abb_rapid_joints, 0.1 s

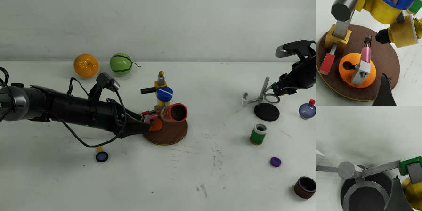R joints -10 144 -131 19 58 -41, 594 -331 65, 44 21 -87, 42 -91 -1, 33. L joints -6 127 -83 -80 59 101, 452 60 77, 19 -87 -46, -86 -37 35, 53. Camera 18 28 527, 74 -2 -67, -1 -100 1
T_ROB_R: MoveAbsJ [-9.7,144.0,-130.9,19.2,58.5,-40.9], vmax, fine, tool0;
T_ROB_R: g_MoveTo 32.6;
T_ROB_L: MoveAbsJ [-6.1,127.1,-82.8,-79.7,58.6,100.7], vmax, fine, tool0;
T_ROB_L: g_MoveTo 52.6;

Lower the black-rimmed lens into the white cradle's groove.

T_ROB_R: MoveAbsJ [-10.0,142.6,-132.7,19.5,60.8,-40.3], vmax, fine, tool0;
T_ROB_R: g_MoveTo 31.8;
T_ROB_L: g_MoveTo 52.1;
